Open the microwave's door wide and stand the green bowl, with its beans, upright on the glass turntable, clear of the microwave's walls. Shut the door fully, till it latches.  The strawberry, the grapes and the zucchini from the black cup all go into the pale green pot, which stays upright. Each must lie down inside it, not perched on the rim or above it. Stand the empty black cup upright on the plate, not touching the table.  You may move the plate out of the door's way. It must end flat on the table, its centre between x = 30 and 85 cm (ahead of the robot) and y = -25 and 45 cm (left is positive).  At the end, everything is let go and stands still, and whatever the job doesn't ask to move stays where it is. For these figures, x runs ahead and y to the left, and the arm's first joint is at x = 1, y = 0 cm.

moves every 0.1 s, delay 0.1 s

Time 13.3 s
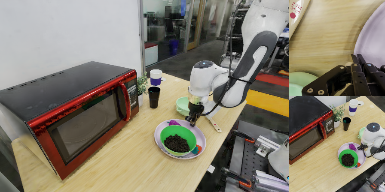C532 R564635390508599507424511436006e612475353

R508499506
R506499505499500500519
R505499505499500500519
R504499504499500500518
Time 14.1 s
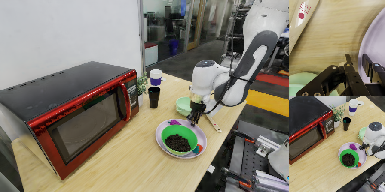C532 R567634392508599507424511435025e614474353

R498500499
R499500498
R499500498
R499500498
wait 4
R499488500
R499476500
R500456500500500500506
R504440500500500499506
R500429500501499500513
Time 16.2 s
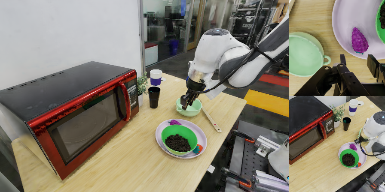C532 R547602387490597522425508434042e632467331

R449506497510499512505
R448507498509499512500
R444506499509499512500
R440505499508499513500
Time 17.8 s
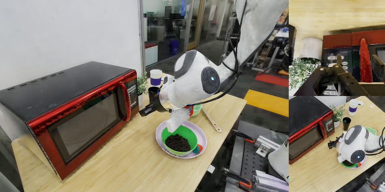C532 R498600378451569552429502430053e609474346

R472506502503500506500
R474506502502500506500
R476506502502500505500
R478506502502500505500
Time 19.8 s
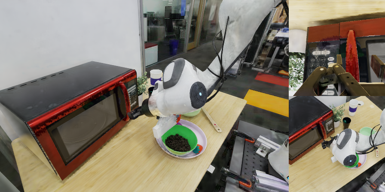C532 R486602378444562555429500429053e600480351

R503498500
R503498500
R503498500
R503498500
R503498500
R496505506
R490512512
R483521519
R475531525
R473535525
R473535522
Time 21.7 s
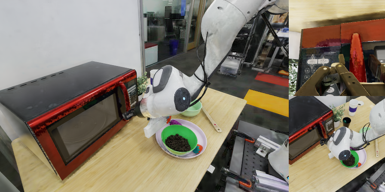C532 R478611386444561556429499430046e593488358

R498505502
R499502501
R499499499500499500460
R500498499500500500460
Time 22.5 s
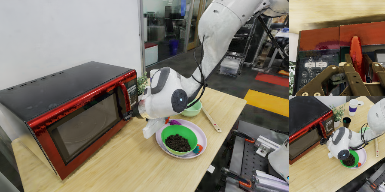C532 R477613386444562555429500429025e591489359

R503498500500500500475
R503498500
R503498500
R503498500
R503498500
R508498495500501500490
R514498490500502500490
R522497482500504500490
R529497475500505500490
R539496464500507500490
R548496453499508500490
R547496453499507499490
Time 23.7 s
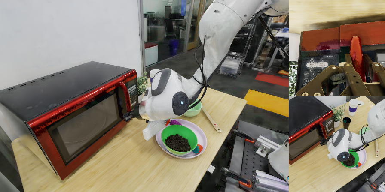C532 R479612384446560559426500432025e592488357

R548496447499506499490
R542496449499506499490
R534496456500506500490
R531496455500507500490
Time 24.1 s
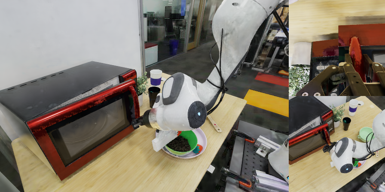C532 R490612372450562561423500436025e596483351

R529496454500507500490
R526496457500506500490
R524496454500506500490
R523496452499507501490
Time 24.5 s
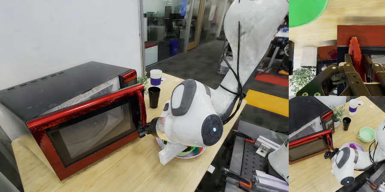C532 R498611360454562564419501441025e597480344

R520496455499506501490
R518496452499506501490
R517496449500507501490
R515496452500507501490
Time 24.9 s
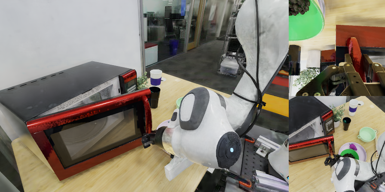C532 R503611350458562566416501446025e598479340

R513496450500507501490
R510496449500507501490
R508497454500508501490
R505497453500509501490
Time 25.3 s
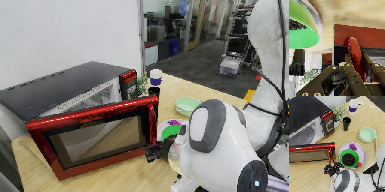C532 R507610335461562568414501450025e596479335

R503497451500509501490
R502497454500509501490
R500497450499509501490
R497497446499509501490
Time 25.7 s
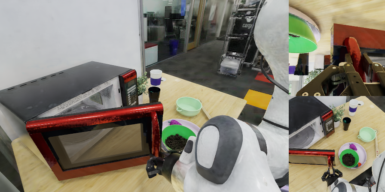C532 R509610325465561571411501455025e593481332

R496498448499508501490
R493498444499508501490
R490498441499508501490
R489498444498508501490
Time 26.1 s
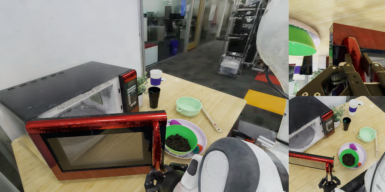C532 R509610314469560573408501460025e588485328

R486498442498508501490
R483498441498508501490
R482499445498508501490
R480499447498508501490
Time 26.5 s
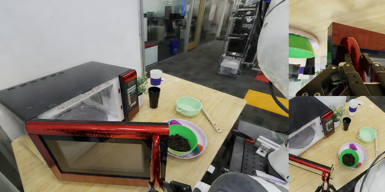C532 R507609299474560575406501466025e581492321

R479499452498508501490
R479499457498508501490
R480500463499507501490
R482500472499506501490
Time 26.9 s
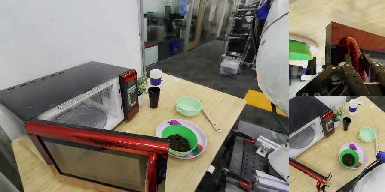C532 R504609290477561576405501470026e577498316

R484500477499506500490
R485500480499505500490
R485500482499504500490
R485500483499504500490
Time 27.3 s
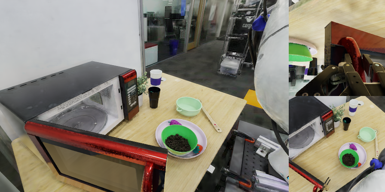C532 R502609284479561577404500473026e575502312

R485500484499503500490
R486500485499503500490
R486500486499503499490
R487500488
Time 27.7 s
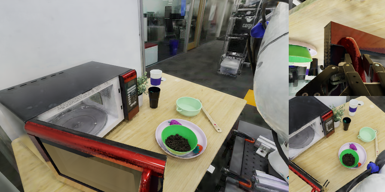C532 R500609281480561577403500475026e574505310

R489500491
R490500493
R491500495500501499520
R491500496500501499520
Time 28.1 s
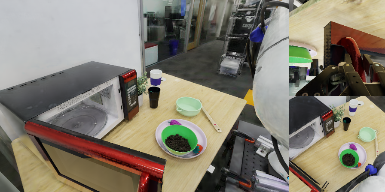C532 R499609279481561577403499476026e573506309

R491500496500501499520
R494502497500501499514
R499506499500501498505
R503508500
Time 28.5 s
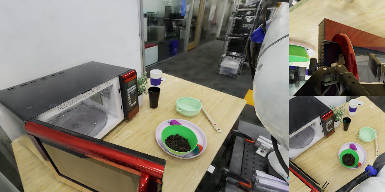C532 R497607278481561577403499477046e573507308

R503507501
R502504501
hold
R501498500
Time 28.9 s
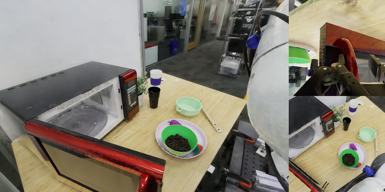C532 R497610278483561577403500477046e572509307

R501497500
R501498500
R501498500
R501498500
R501498500
R501498500
R501498501
R501498501
R501498501
R501498501
R501499501
hold
R501500502
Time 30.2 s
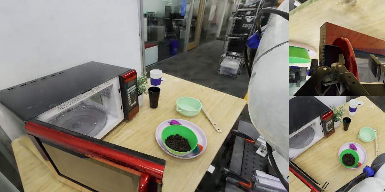C532 R497609278482561577403500477046e572508307

R502501502
R502501502
R504493492
R506485481
R517482473
R527482468
R531486471
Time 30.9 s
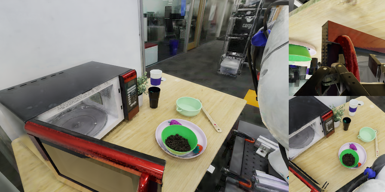C532 R499606274481561577403500476046e573507306

R538492484
R543498499
R546501509499503501500
R542501524499503501500
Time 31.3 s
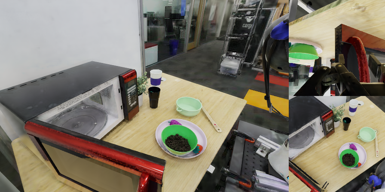C532 R511603269482561577403502475046e577503305

R537501534498502502500
R532501541497502502500e527460522
R523501531497502502500e524467515
R522501532497501502500
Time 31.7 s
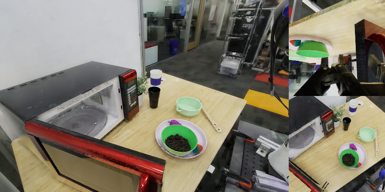C532 R520603280483559579403503477046e581495310

R521500532497500502500
R523502537496500501500
R518501528496500501500
R514502531496497499500
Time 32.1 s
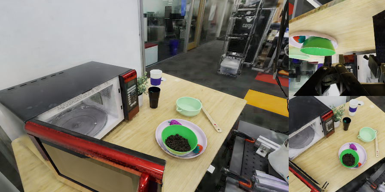C532 R525603289482559579403504476046e586489314

R510503532496494497500e531474511
R509505537496491495500e534473512
R503505541497487493500
R498504543498483491500
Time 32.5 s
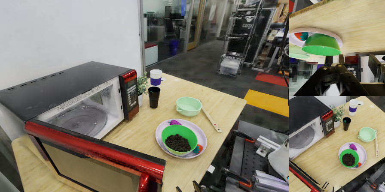C532 R529606300482560578404507472046e592483318

R493503537499483492500
R491504536499482492494
R490505536499481491494
R489504530498482492500
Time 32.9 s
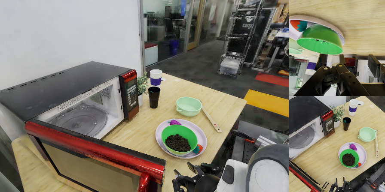C532 R529608316476561575412519457040e600477322

R489504533499482492500
R488503531499482492500
R489503528499483492500
R490501517498487495500
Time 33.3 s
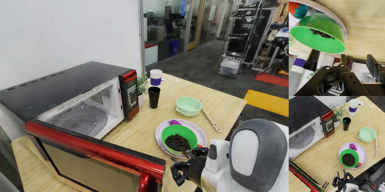C532 R528611328472563573421528445040e604475325

R489500512498489496500
R488499508498489497500
R488499507498490497500
R488500507498491497500
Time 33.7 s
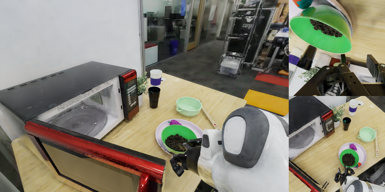C532 R528611334470564571427532440040e606474327

R488499505497492498500
R488499503497492499500
R488499502497493499500
R488498501498493499500
